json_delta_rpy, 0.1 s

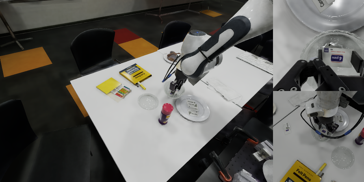R 547 -33 47, 0 -1 -100, -9 100 -1, 55. Camera 249 528 618, 53 -45 -72, -59 -80 7

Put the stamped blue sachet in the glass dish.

{"arm": {"grip": 0.17}}
